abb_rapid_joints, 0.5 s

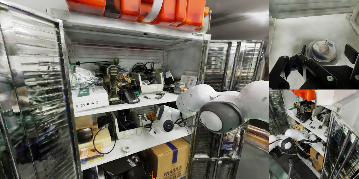R joints 0 76 -12 -50 -141 173 -25, 877 -82 27, 84 -22 -49, -25 -97 1, 80. Camera 162 450 545, 86 -46 -21, -47 -88 0
MoveAbsJ [0.2,76.2,-12.2,-50.1,-140.7,172.6,-25.4], vmax, fine, tool0;
g_MoveTo 80.0;

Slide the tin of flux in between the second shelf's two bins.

MoveAbsJ [2.3,64.5,-9.1,-71.0,-153.6,163.5,-14.3], vmax, fine, tool0;
g_MoveTo 80.6;
